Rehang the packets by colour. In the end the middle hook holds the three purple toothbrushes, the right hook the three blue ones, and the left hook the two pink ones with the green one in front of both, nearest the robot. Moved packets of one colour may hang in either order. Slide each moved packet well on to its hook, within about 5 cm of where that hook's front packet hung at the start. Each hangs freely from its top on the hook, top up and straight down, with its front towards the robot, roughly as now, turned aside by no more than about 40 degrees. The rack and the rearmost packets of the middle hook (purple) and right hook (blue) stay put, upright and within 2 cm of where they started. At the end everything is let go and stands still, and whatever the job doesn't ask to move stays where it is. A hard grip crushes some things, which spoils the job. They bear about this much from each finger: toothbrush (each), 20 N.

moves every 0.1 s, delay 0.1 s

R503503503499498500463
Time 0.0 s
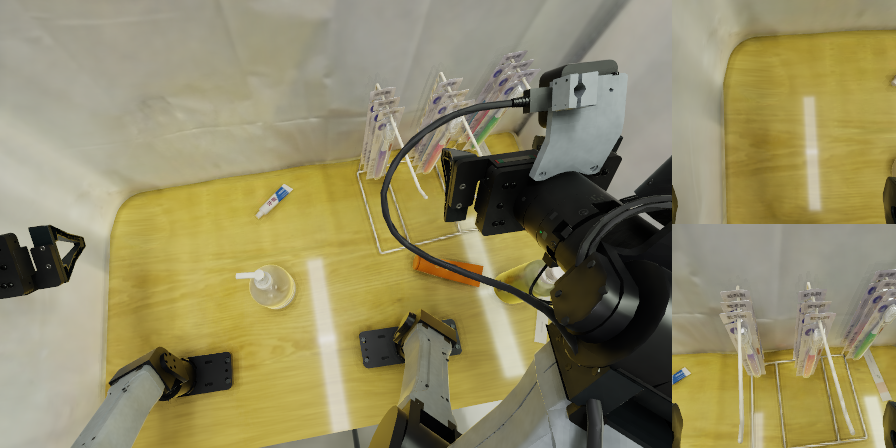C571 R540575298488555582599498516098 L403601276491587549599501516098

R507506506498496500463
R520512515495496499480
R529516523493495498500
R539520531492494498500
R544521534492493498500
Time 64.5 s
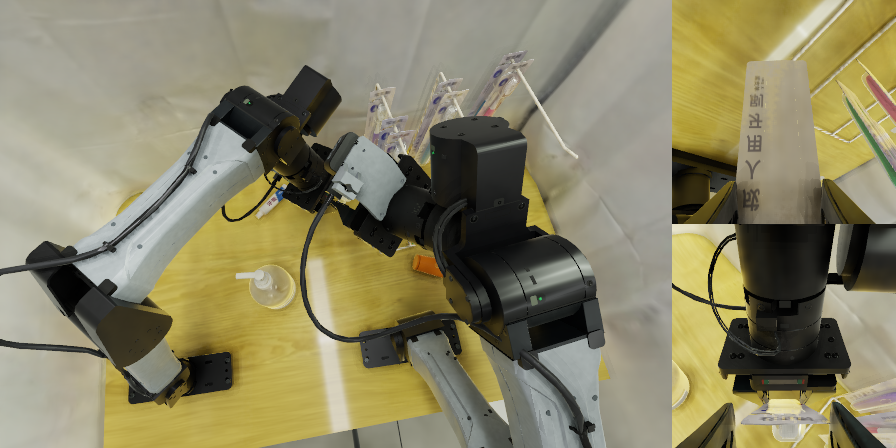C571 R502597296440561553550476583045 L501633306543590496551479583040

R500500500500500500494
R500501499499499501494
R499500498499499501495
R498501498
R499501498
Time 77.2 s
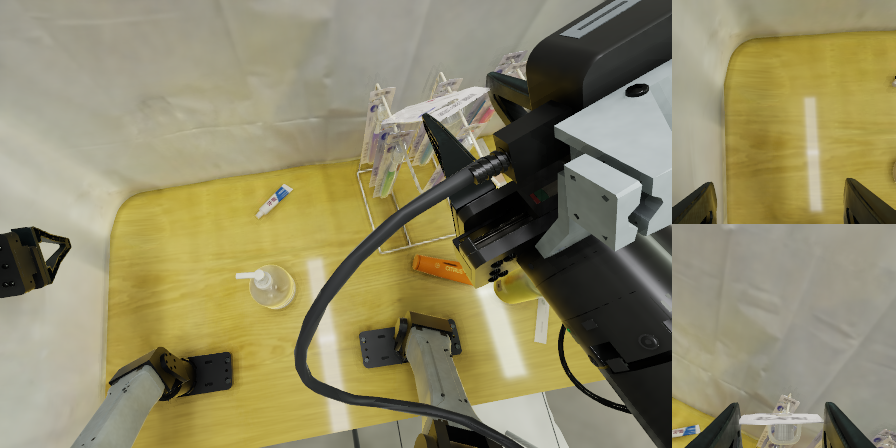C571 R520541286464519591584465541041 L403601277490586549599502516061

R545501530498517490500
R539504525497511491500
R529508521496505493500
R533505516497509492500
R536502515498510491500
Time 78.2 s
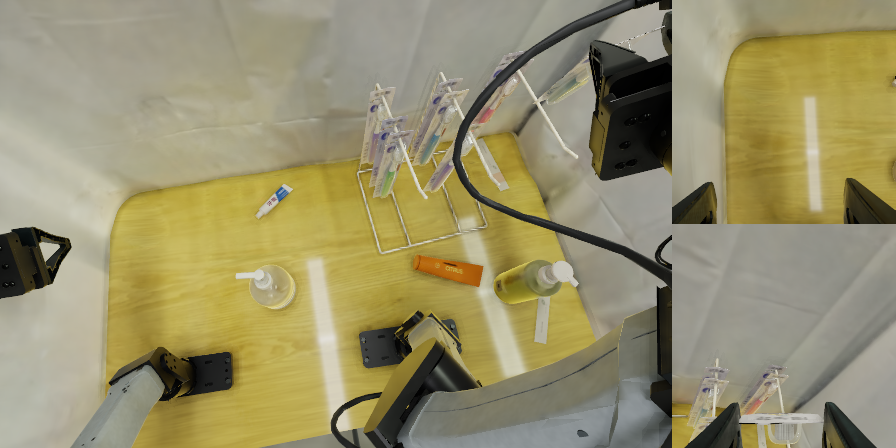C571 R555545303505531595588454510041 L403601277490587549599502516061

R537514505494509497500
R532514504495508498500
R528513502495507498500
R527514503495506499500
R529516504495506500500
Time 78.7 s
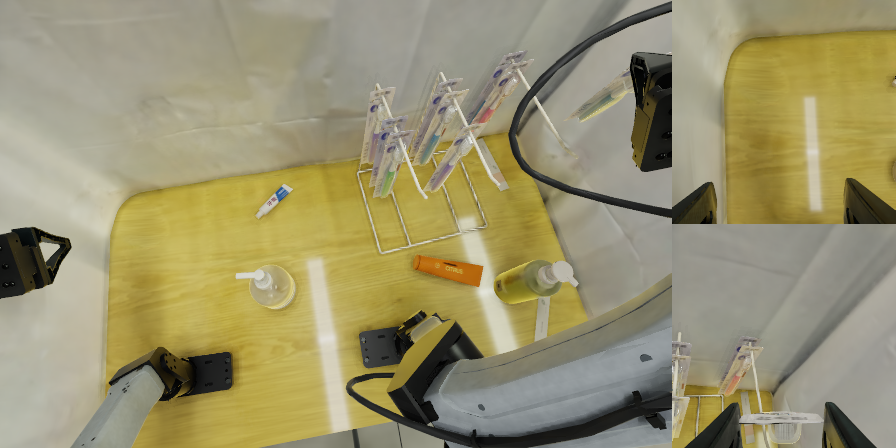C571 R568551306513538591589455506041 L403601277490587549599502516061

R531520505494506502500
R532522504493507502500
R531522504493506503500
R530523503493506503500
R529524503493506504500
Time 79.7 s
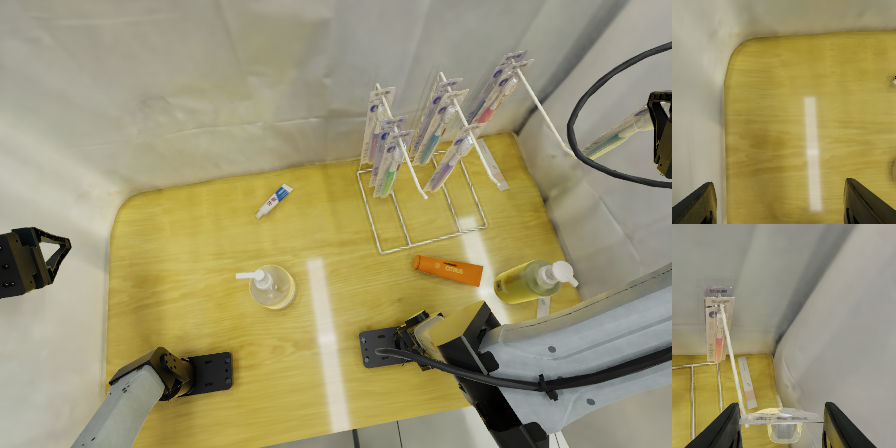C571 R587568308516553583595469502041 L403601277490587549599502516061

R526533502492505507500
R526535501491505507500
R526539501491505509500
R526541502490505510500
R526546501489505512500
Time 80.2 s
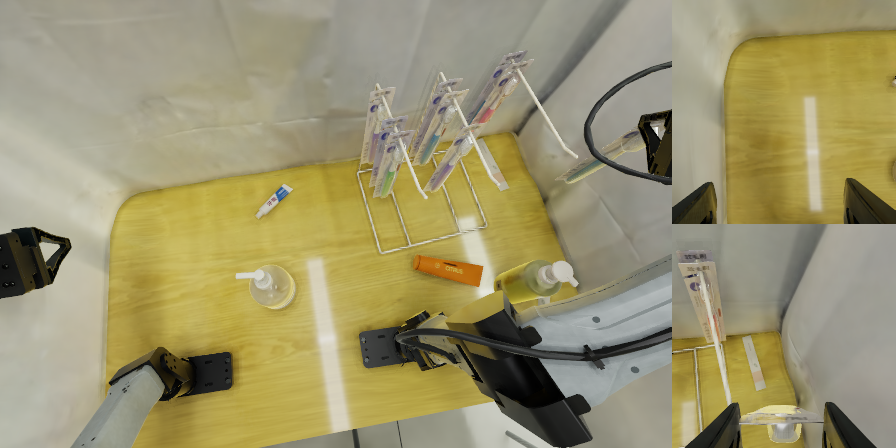C571 R595580310513562577598480500041 L403601277490587549599502516061

R526549501489506512500
R522548499489506512500
R519545498490505511500
R513534499492504509500
R508527500493503508500
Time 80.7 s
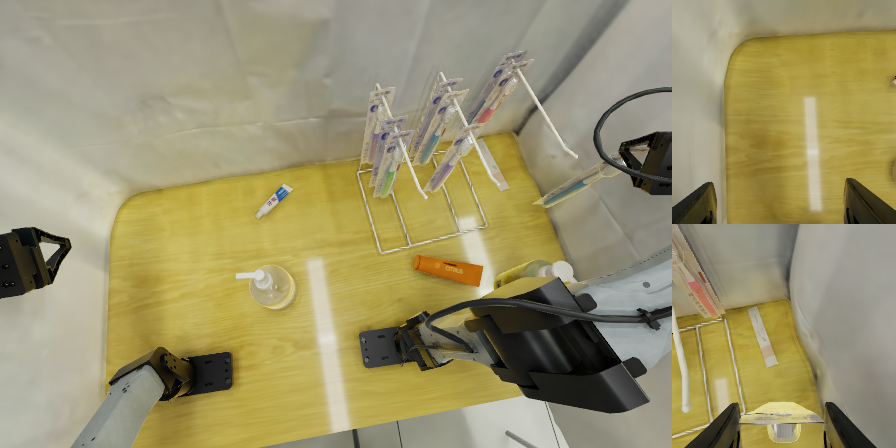C571 R603597311505572570600495497041 L403601277490587549599502516061

R504517499495502505500
R502511499496502503500
R500509498496502503500
R500508498497502503500
R500508498497501503500
R500508498497501503500
R500507499497501502500
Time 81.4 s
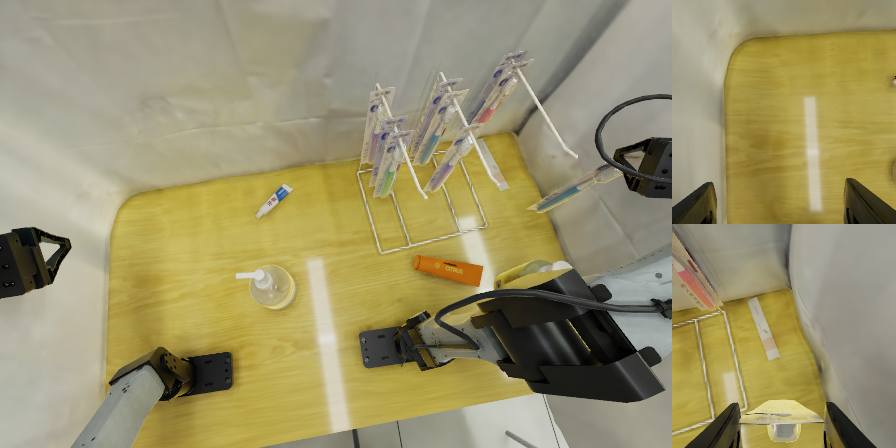C571 R605601311504574567600499496041 L403601277490587549599502516061

R499506499497501502500
R498504499
R498503499
R498502499
R499501500
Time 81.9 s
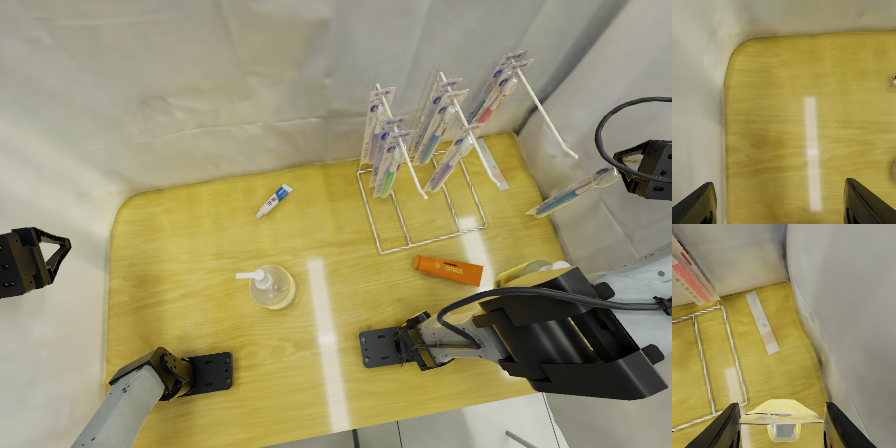C571 R605602310504576565600500495041 L403601277490587549599502516061

hold
hold
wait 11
R496495508500497500500
R493492515499495499500
R488490534499494499500
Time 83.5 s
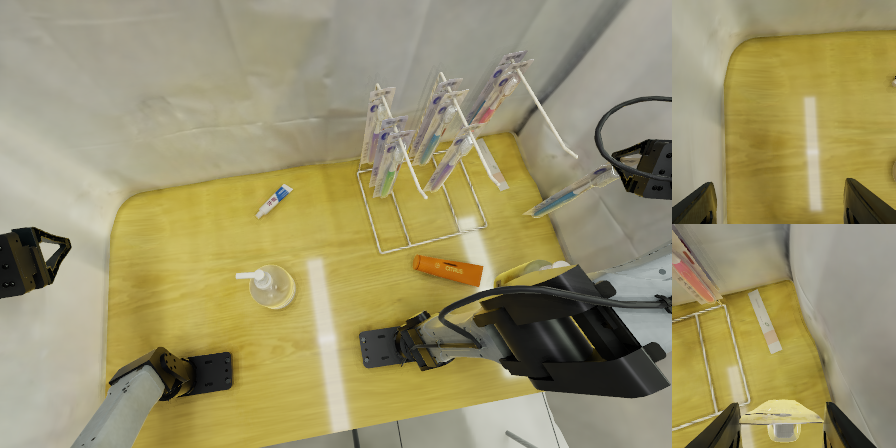C571 R604602312502576565600501496041 L403601277490587549599502516061

R484491546499495499500
R479493552499495500500
R477495552499496500500
R477498541499497500500
R477500532499497499500
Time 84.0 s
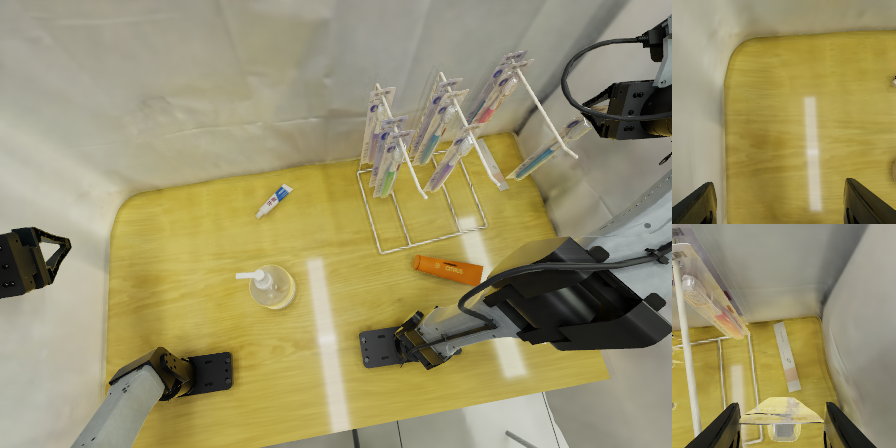C571 R595599332494576564599499511041 L403601277490587549599502516061

R482504521498498500500
R486506516498499500500
R495505509
R501503505
R506502502
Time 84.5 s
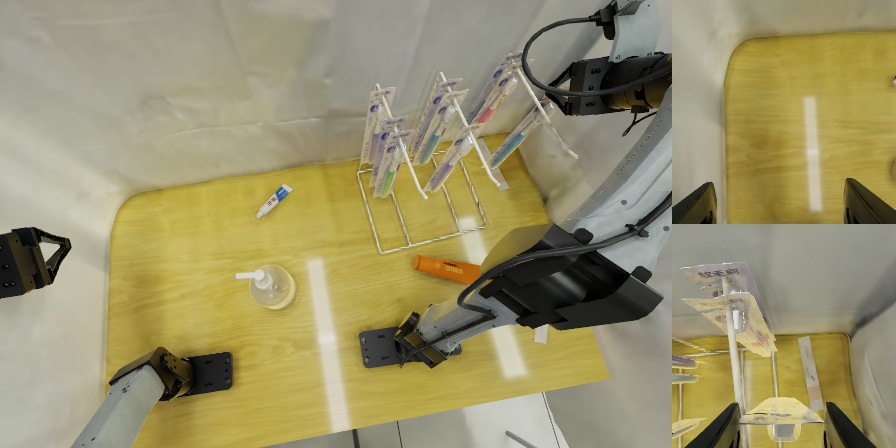C571 R585601340489578562599501517041 L403601277490587549599502516061

R506502501
R506502501
R506502501
R505502501
R503502501
hold
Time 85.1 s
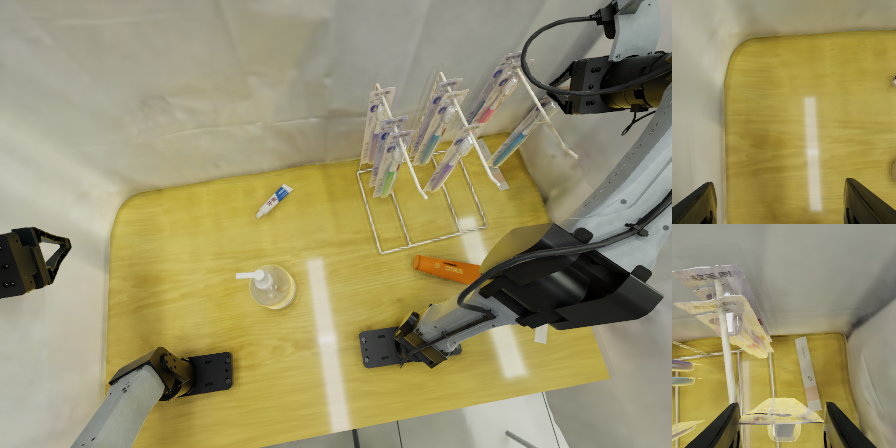C571 R586601340490578562599500515041 L403601277490587549599502516061

hold
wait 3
R493500503500498500500
R487500506500496500500
R480500509500494500500
R475499511500492500500
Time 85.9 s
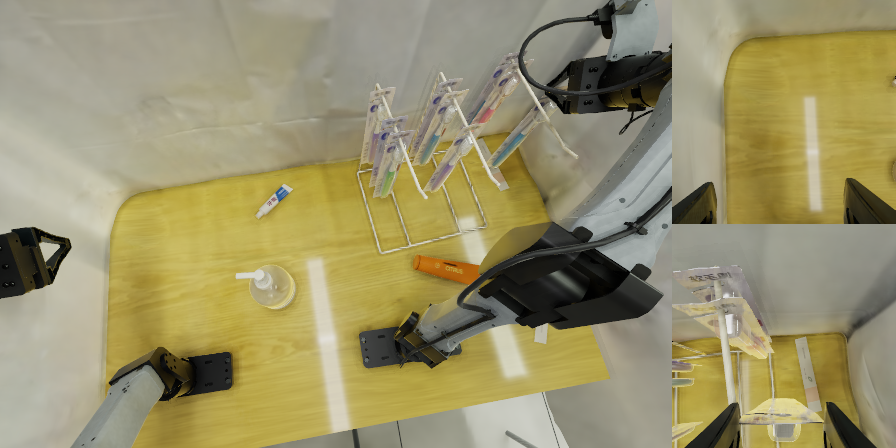C571 R585601341490578561599500516041 L403601277490587549599502516061

R476499510500493500500
R480499508500494500500
R487502506499496500500
R493504505
R497504503
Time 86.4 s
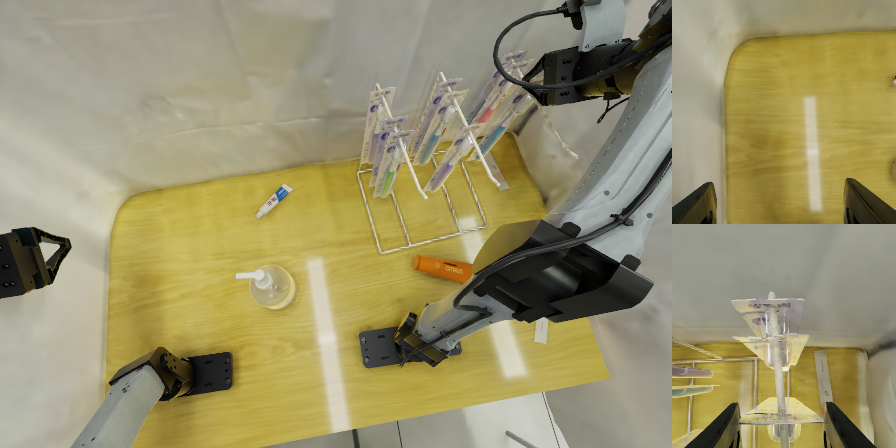C571 R577601345485578560597500524041 L403601277490587549599502516061

R499503502
R498502502
R498501502
R498501501
R498500501
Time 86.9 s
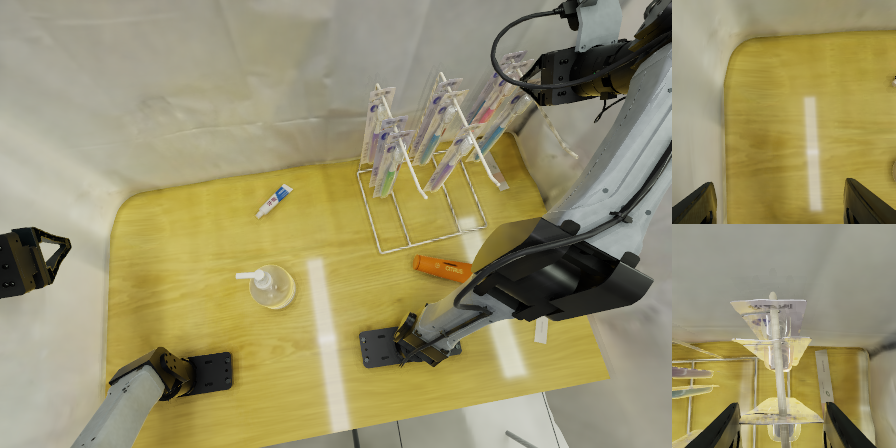C571 R577602345484579560597501525041 L403601277490587549599502516061

hold
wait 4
R500500500500500500520
R500500500500500500520
R500500500500500500513
hold
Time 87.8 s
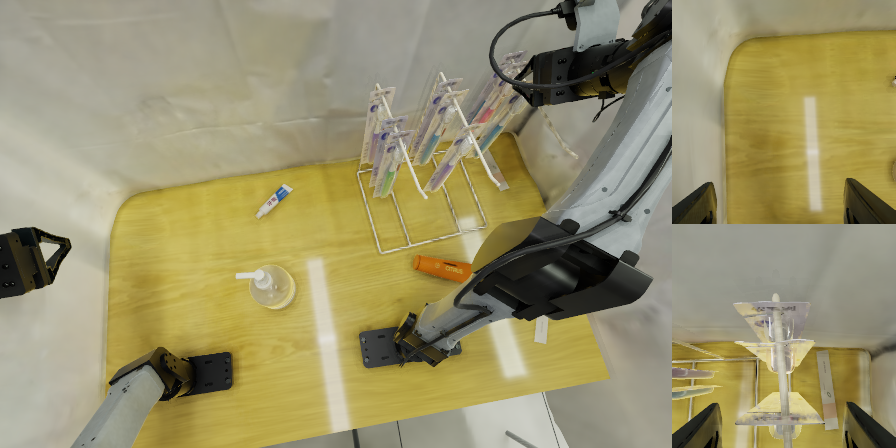C571 R577602346484579560597501525060 L403601277490587549599502516061

hold
hold
R499496506501501499500
R498492513503501498500
R496492521503502499500
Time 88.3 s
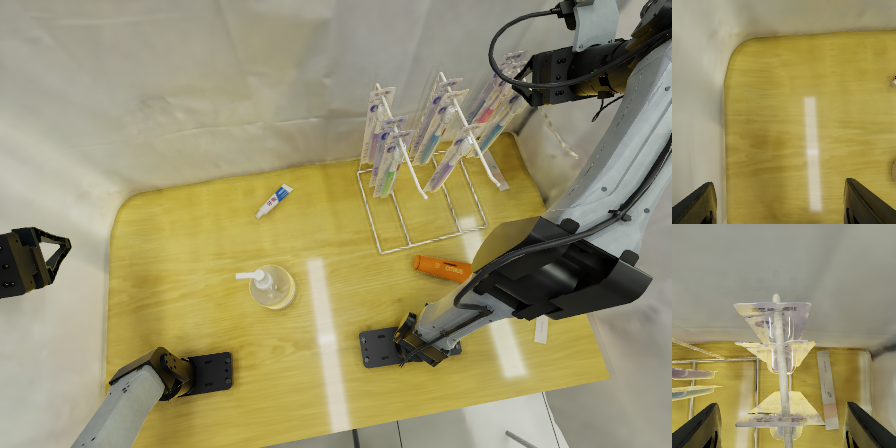C571 R576603346484579559597501525060 L403601277490587549599502516061

R495493526504502499500
R495500522502502500500
R495505516500501500500
R499503509
R502499505
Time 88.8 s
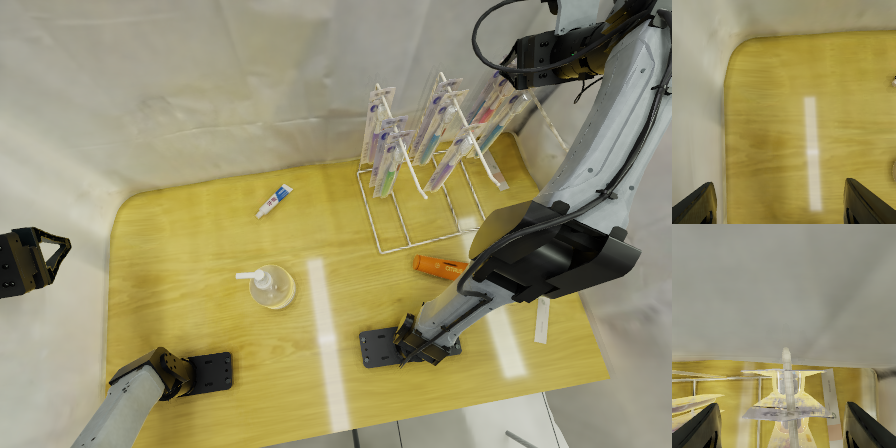C571 R573604354484579560597501525060 L403601277490587549599502516061

R503496502
R503495501
R502494501
R502495501
R502495501
R502495501
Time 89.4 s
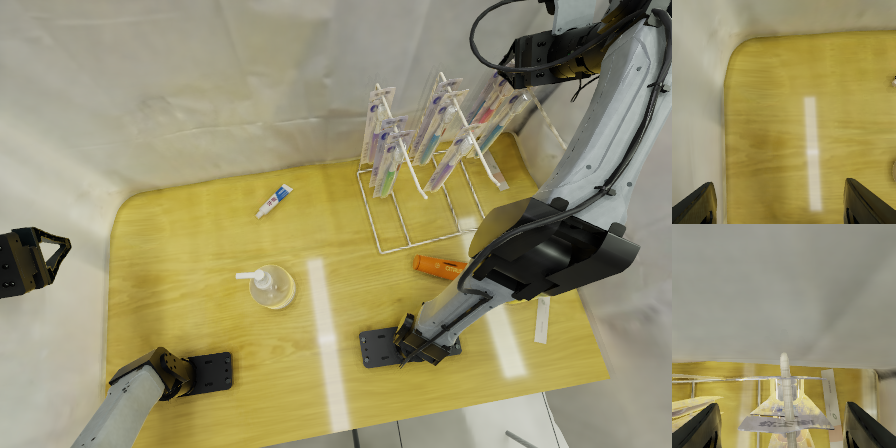C571 R573604355484579560597501524060 L403601277490587549599502516061

R501496500
R501498500
hold
hold
R500500499500500501477
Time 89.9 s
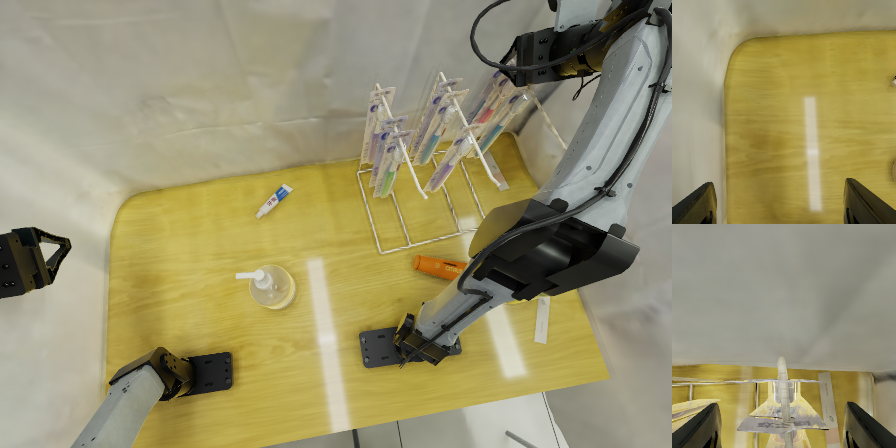C571 R574603355485578561597500524060 L403601277490587549599502516061

R500500499499500501477
R499500500500500501487
hold
R498503499
R499503499
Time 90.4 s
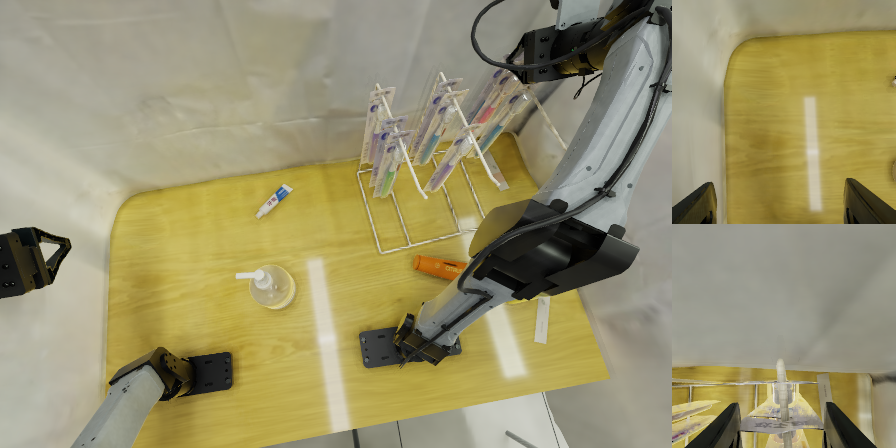C571 R574602355485578561597499524041 L403601277490587549599502516061

R498500500500499500507
R498496501
R498496501
R499496500
hold
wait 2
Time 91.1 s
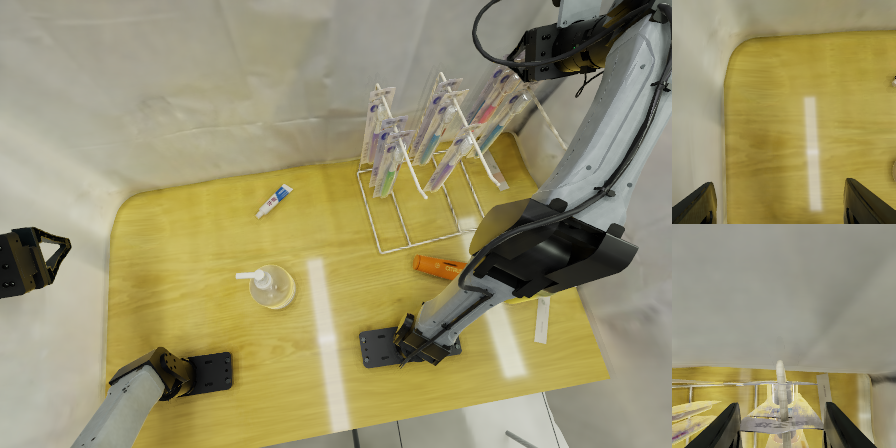C571 R574602355485578561597499524041 L403601277490587549599502516061

hold
hold
hold
hold
hold
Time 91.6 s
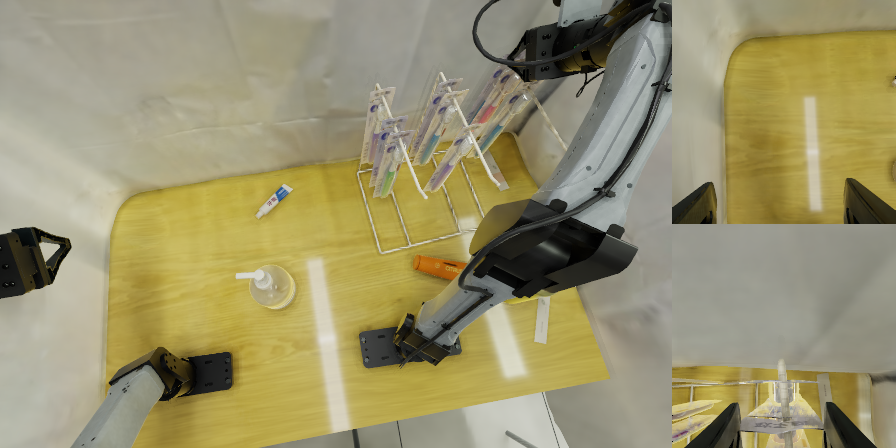C571 R574601355485578561597499524041 L403601277490587549599502516061

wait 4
R506499498501502499500
R513498496501503499500
R518498494502505499500
R522498493502506500500
R521503492501506502500
R518506492500505505500
R520498495502506505500
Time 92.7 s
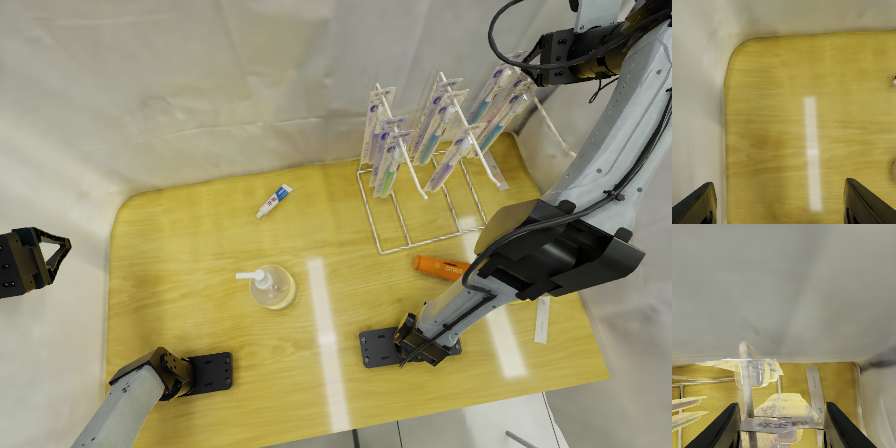C571 R580602353488578562598500518041 L403601277490587549599502516061

R523487499504506503500
R522483493504504501500
R518482484504502500500
R514494463500499502500
R513500449497496502500
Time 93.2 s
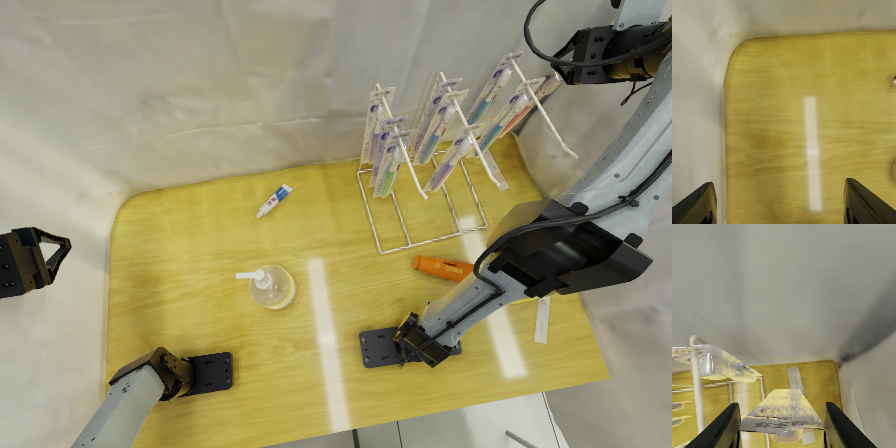C571 R590598350491575566599501512041 L403601277490587549599502516061

R515500437498498500500
R515494432500499498500
R514494431502503496500
R515496433504505495500
R506502437502503498500
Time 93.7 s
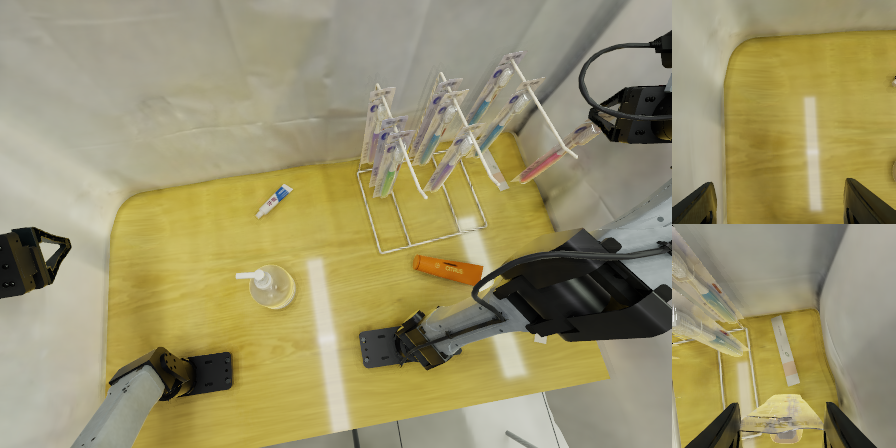C571 R600601326494577563600503506041 L403601277490587549599502516061

R501503443502499499500
R479502457501492500500
R456503466500488501500
R431499475500485501500
R416494479501484501500
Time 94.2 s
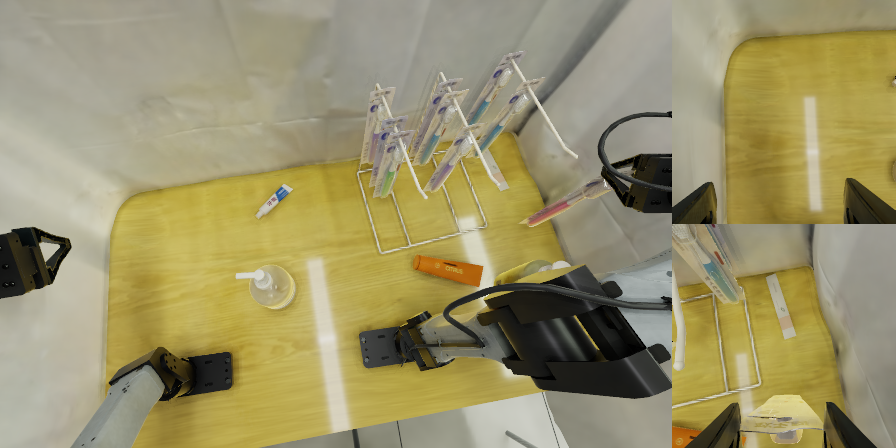C571 R599604306494578562600503506041 L403601277490587549599502516061

R411494479501487501500
R413498476499491502500
R419501474498496503500
R424503474498500503500
R437503480498505502500
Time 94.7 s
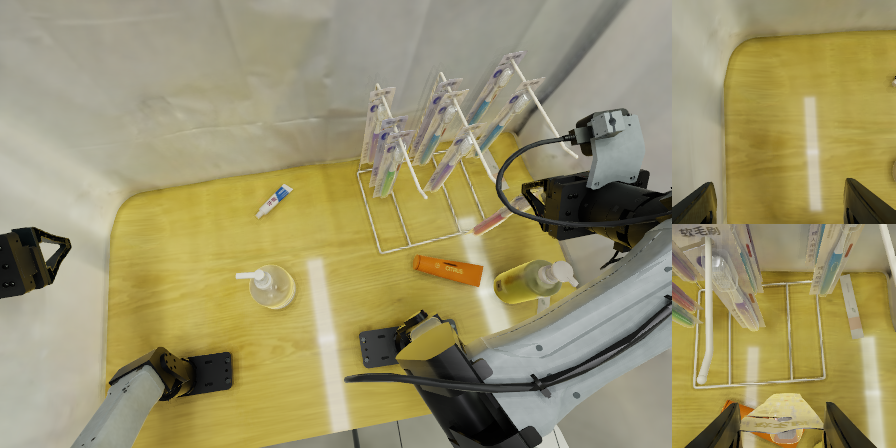C571 R566601298486577562598500522041 L403601277490587549599502516061

R448502486499508500500
R466496513501510500500
R480492537502511500500
R488490559501512501500
R494490571501513501500
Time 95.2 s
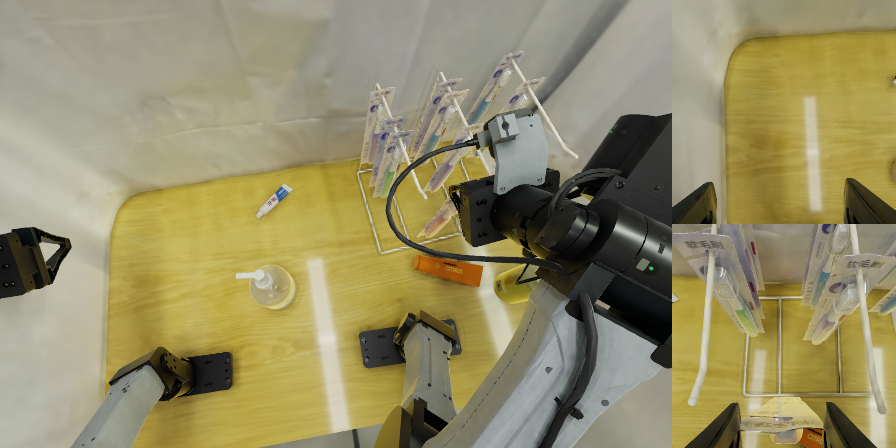C571 R542599300483577562596499528041 L403601277490587549599502516061

R495487574503514500500
R493486572506513499500
R495489561508513498500
R497491552509513498500
R494498536506512498500
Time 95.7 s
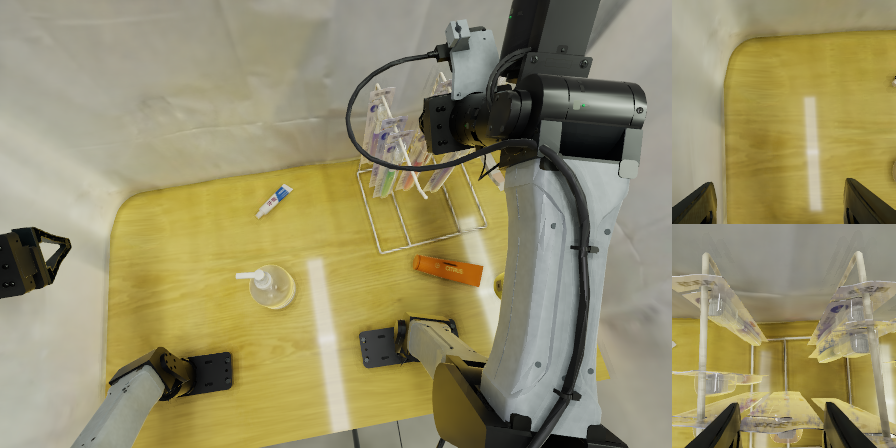C571 R535600327485579559597501523041 L403601277490587549599502516061

R487502526503510499500
R483500516502506499500
R484498511502505499500
R489496506503504500500
R494496504503503500500
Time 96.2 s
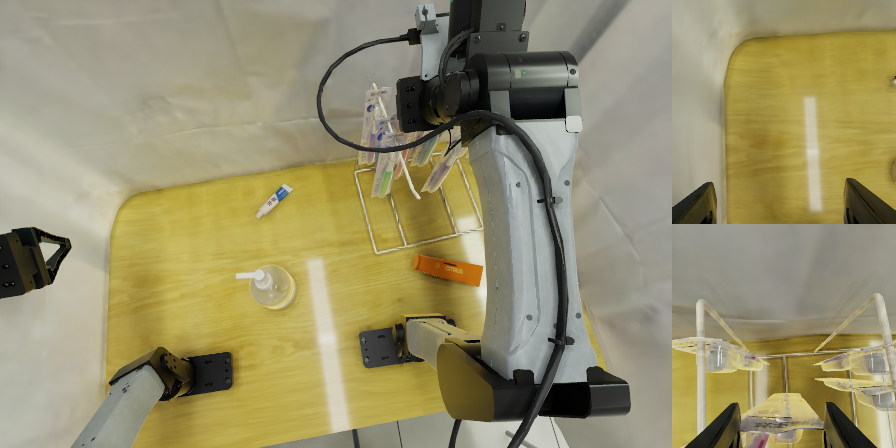C571 R529602334489580559598499519041 L403601277490587549599502516061

R499496503503503500500
R500496503503503500500
R500496503503502500500
R500496503503502500500
R500496503503501500500
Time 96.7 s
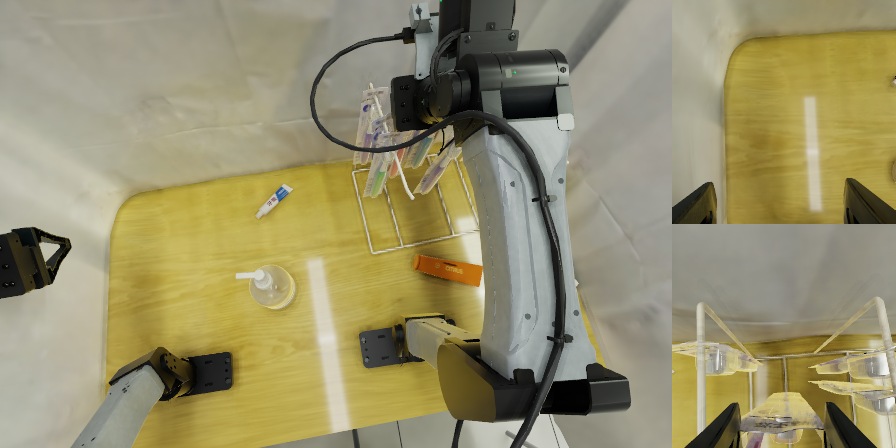C571 R528602335490580559599499517041 L403601277490587549599502516061

R500497502
R500498501
hold
R501500498
R501500497
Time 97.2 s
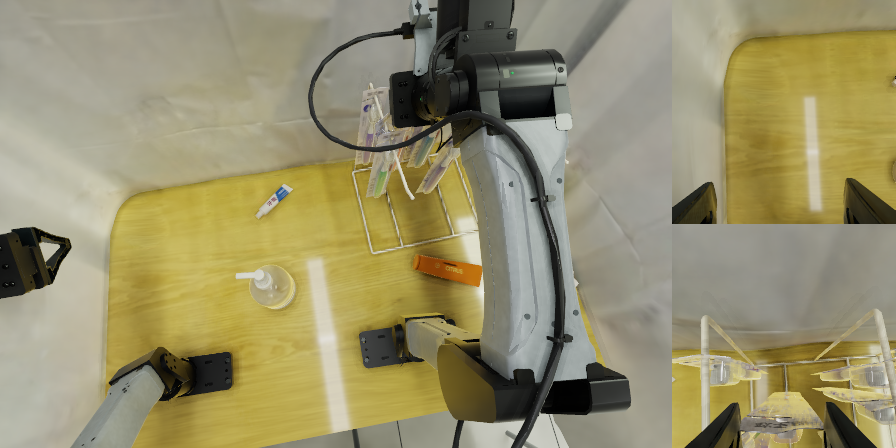C571 R527601336490578561599499517041 L403601277490587549599502516061

R501500497
R501500498
hold
hold
hold
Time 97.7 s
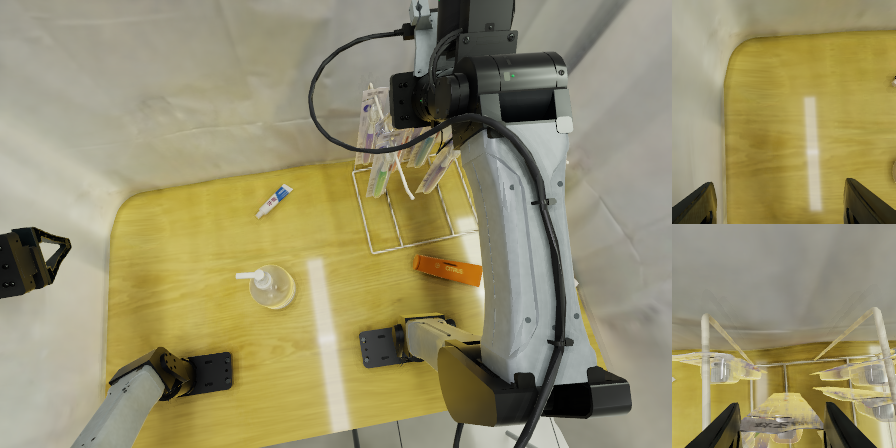C571 R527601335490578562599499517041 L403601277490587549599502516061

hold
R489501497499497500500
R477501496499493500500
R472501494499491500500
R471501494499490501500
R476501495499493502500
R481501495499495502500
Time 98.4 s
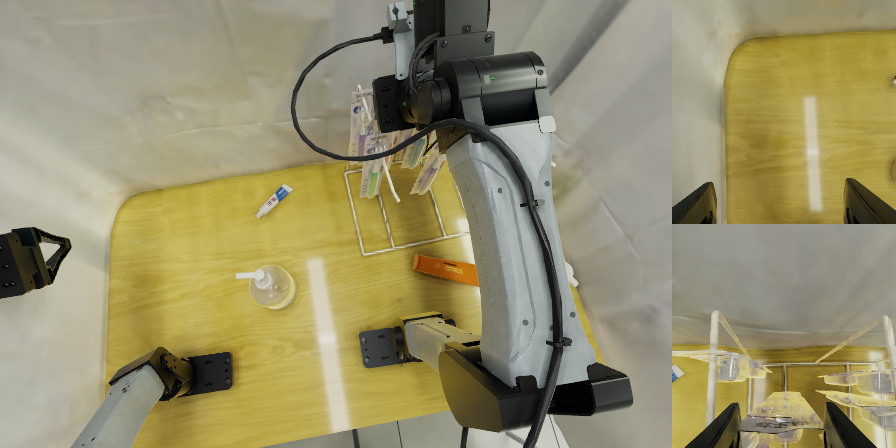C571 R521601335488578561597497523041 L403601277490587549599502516061

R484503498498499502500
R487506502497504502500
R491506502497504502500
R494506503498503502500
R495506503498501501500
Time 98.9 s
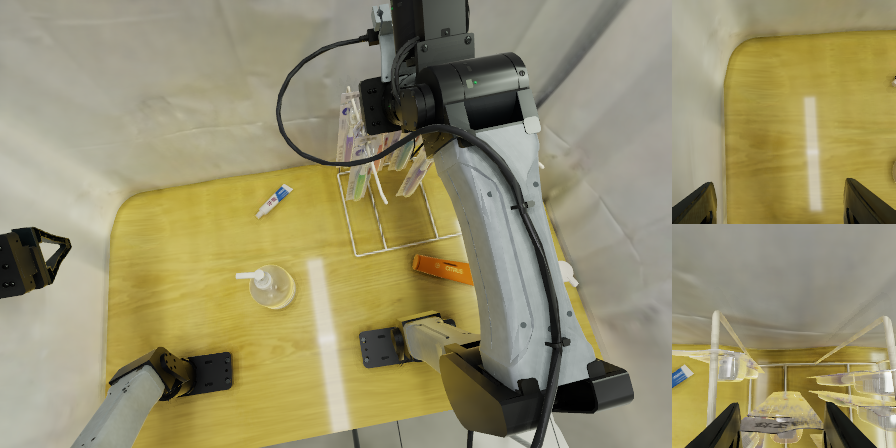C571 R517601334488578561597498523041 L403601277490587549599502516061

R495506503
R495506503
R495506503
R495506503
R495505503
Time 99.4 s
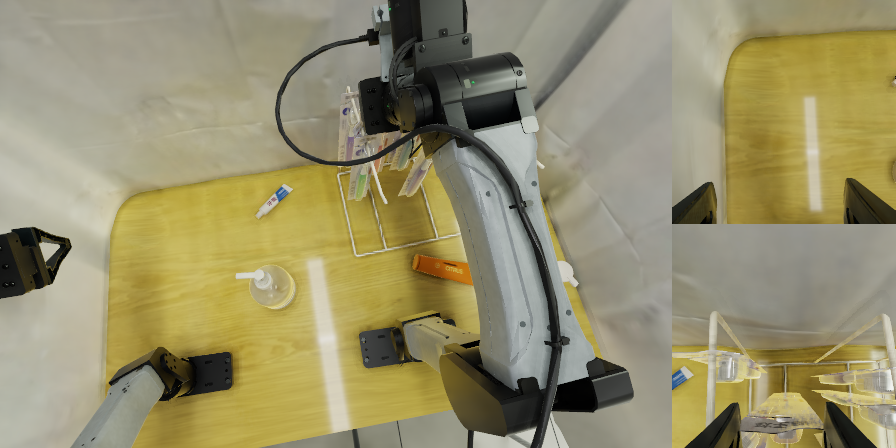C571 R517601334489578561598498521041 L403601277490587549599502516061

R496504502
R497502501
hold
hold
hold
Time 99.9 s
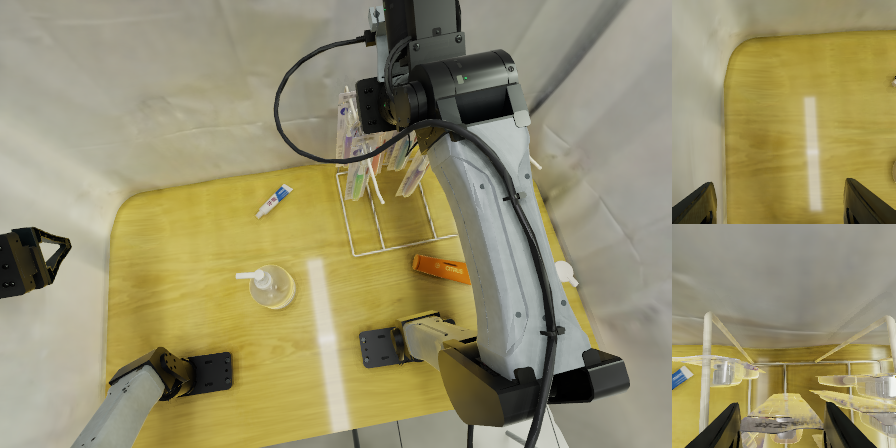C571 R516603335489579560598498521041 L403601277490587549599502516061

hold
hold
hold
hold
hold
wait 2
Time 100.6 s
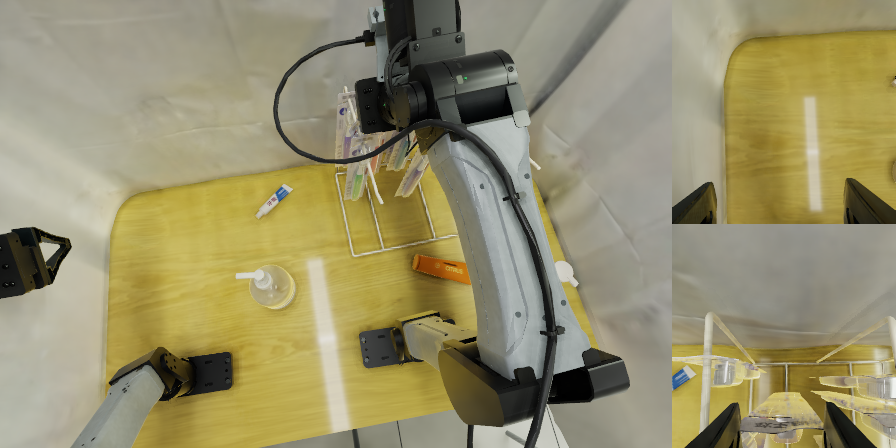C571 R516603335488579560598499522041 L403601277490587549599502516061

hold
R504501497499500501500
R508502494
R510500495497500501500
R511496497497500500500
R511489500
R511484504
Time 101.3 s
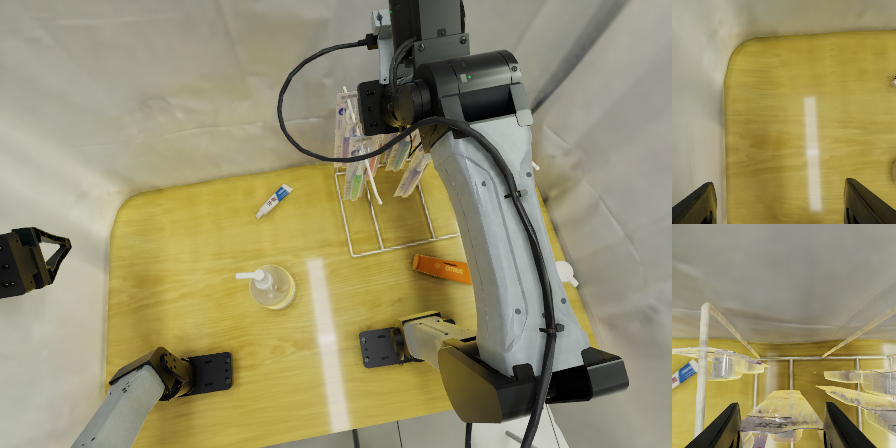C571 R516604334484580557597503523041 L403601277490587549599502516061

R509482507502502497500
R509483508504503496500
R510488504503503496500
R511492502502503496500
R512493501502503496500
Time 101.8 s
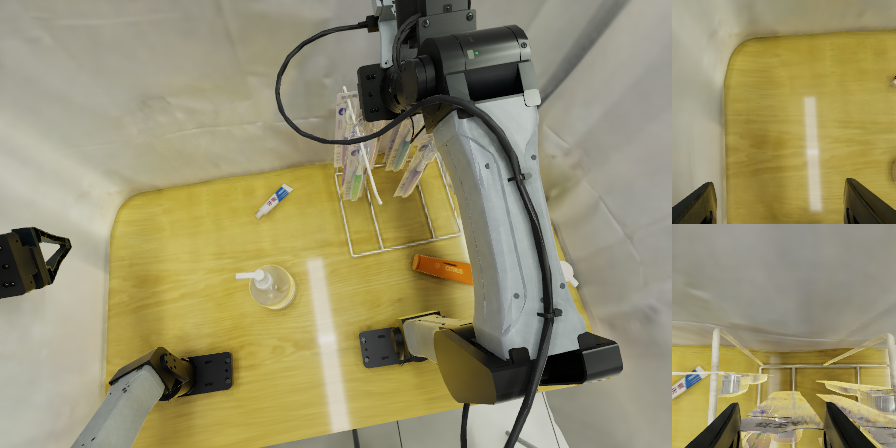C571 R515600337483580558597503524041 L403601277490587549599502516061

R512493501502503496500
R512493501502503496500
R511493501502503496500
R510494500502503496500
R509497500501503496500
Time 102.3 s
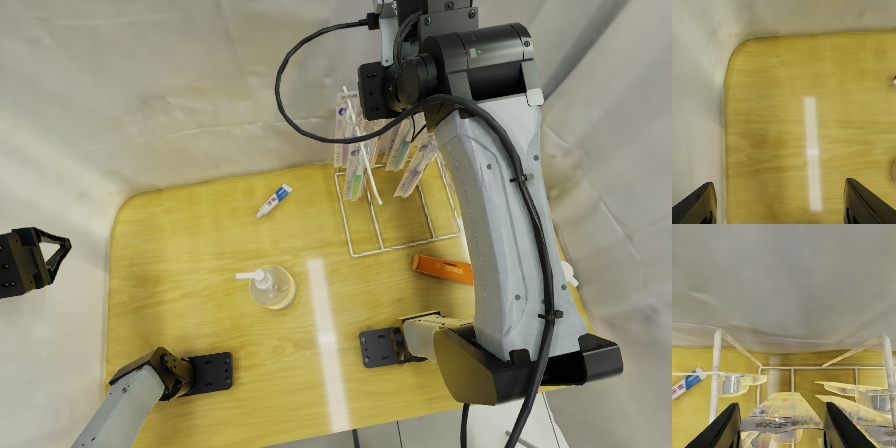C571 R516599337483579559597503524041 L403601277490587549599502516061

R507499500500502497500
R505499500
R503499501
hold
hold
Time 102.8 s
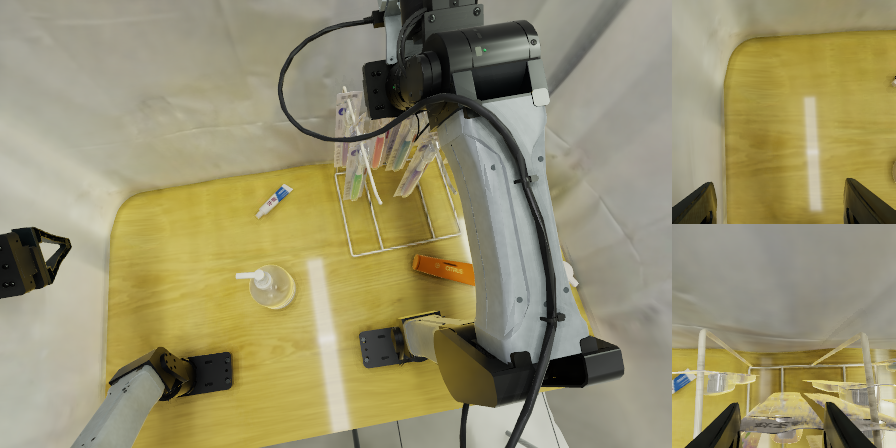C571 R518598337487579560598499522041 L403601277490587549599502516061

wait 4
R496500494
R493500488500501501500
R488500486
R485501484
R489501484
R496502485499501501500
